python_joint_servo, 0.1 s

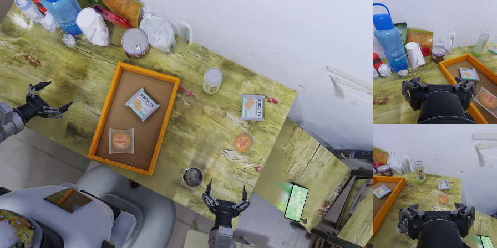R joints -120 72 72 135 20 -32 -38, 305 -346 193, 79 21 -57, 27 -96 2, 102. L joints 123 -68 -61 -141 -28 39 17, 329 280 190, 78 -22 -59, -26 -96 1, 102. Camera 258 -224 1383, 13 7 -99, 44 -90 0
right.servo_j([-2.099, 1.257, 1.260, 2.354, 0.342, -0.558, -0.665])
right.gripper.move(0.102)
left.servo_j([2.139, -1.183, -1.071, -2.464, -0.487, 0.679, 0.299])
left.gripper.move(0.102)

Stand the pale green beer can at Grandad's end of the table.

left.servo_j([1.983, -0.893, -0.753, -2.504, -0.794, 0.728, -0.241])
